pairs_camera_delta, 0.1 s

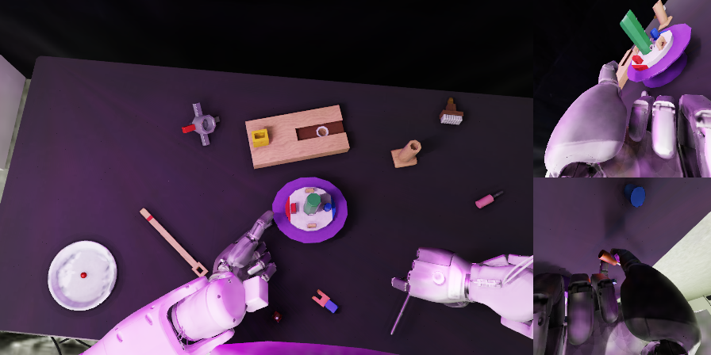R 282 205 880, 3 21 98, 88 47 -12, 13, tips -43 -84 195, -41 -106 196, -24 -78 97, -4 -79 90, 16 -86 80. L 11 91 893, 73 -66 18, 1 27 96, 80, tips -55 57 197, -55 151 197, -24 82 99, -5 83 92, 16 87 82. Camera 953, 0 -26 -97

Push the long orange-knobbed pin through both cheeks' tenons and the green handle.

R: position x=+0 y=+0 z=+0 rotation rx=-0.1 ry=+0.0 rz=+0.0 grip=-13 thumb thumb_x=+0 thumb_y=+0 thumb_z=+0 | L: position x=+6 y=+12 z=+11 rotation rx=-3.0 ry=+0.4 rz=+0.6 grip=-43 thumb thumb_x=+9 thumb_y=+20 thumb_z=-2 index index_x=+10 index_y=-26 index_z=+0 middle middle_x=+0 middle_y=+0 middle_z=+0 ring ring_x=+0 ring_y=+0 ring_z=+0
